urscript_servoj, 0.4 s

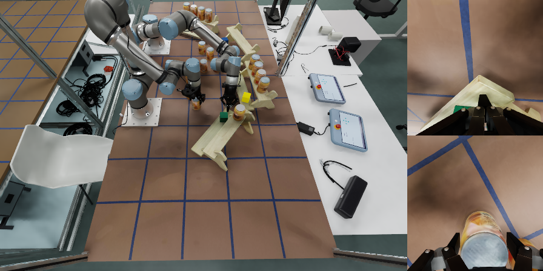R joints 77 -94 140 -138 -90 106, 368 -322 54, 0 0 -100, -87 48 0, 73. L joints -127 -155 -42 -55 60 -133, 582 -401 58, -8 -56 -82, 100 -1 -9, 0. Camera 428 -1130 1005, -1 49 -87, 100 0 -1
servoj([1.3414, -1.6350, 2.4497, -2.4121, -1.5725, 1.8521]) # right
rq_move(44) # right
servoj([-2.2206, -2.7042, -0.7307, -0.9530, 1.0519, -2.3191]) # left
rq_move(255) # left

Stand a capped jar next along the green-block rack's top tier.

servoj([1.3183, -1.7065, 2.3894, -2.2799, -1.5759, 1.8307]) # right
rq_move(183) # right
servoj([-2.2202, -2.7040, -0.7341, -0.9587, 1.0545, -2.3191]) # left
rq_move(254) # left
